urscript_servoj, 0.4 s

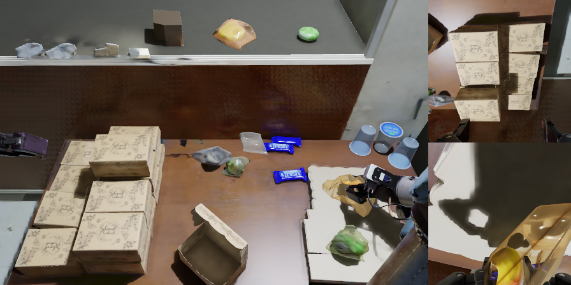R joints 47 -69 130 -158 -41 -80, 569 -383 60, 59 49 -64, -64 77 0, 41. L joints 71 -127 111 -103 -82 -15, 374 360 425, 50 -2 -87, 2 100 -1, 88. Camera -1 3 862, 68 2 -74, 1 -100 -1
servoj([0.8125, -1.2015, 2.2655, -2.7642, -0.7128, -1.3897]) # right
rq_move(134) # right
servoj([1.2468, -2.2145, 1.9424, -1.7958, -1.4290, -0.2566]) # left
rq_move(0) # left

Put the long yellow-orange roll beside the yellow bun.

servoj([0.7868, -1.2825, 2.2650, -2.6524, -0.7102, -1.4291]) # right
rq_move(136) # right
